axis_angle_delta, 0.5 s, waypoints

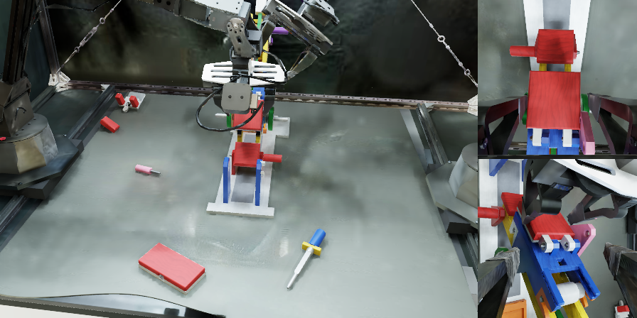R 114 -40 226, -52 47 -71, -4 82 57, 66. L 70 3 147, 27 -1 -96, -2 100 -2, 66. Camera -745 -87 587, 82 11 -56, 13 -99 0

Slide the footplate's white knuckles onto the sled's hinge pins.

right position: 0.0 0.0 0.0; rotation: -0.65 -0.50 -0.57 0.1; gripper: 6.6
left position: -0.7 0.0 2.5; rotation: -0.90 0.04 -0.44 0.4; gripper: 6.7
